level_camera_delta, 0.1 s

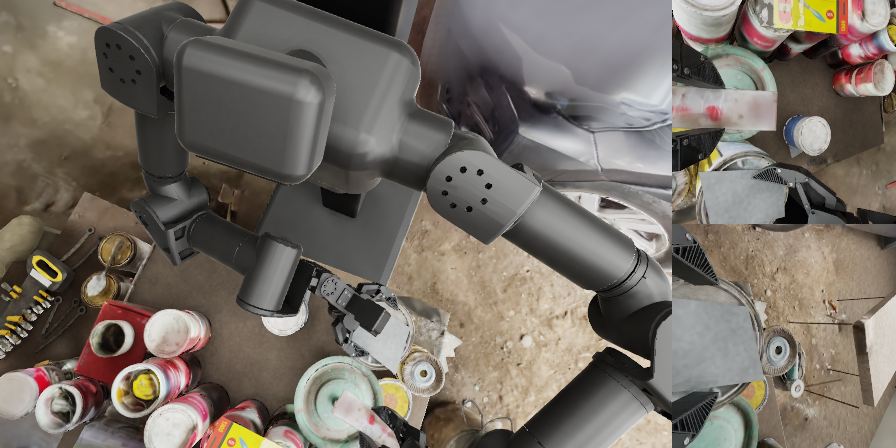R 102 849 -53, 58 70 -41, -57 -1 -82, 106. L 68 775 -211, -44 85 28, 53 0 85, 45. Camera 1069, 0 97 22, 100 0 0

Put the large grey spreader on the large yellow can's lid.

R500468500499500498501 L500500500500500500482
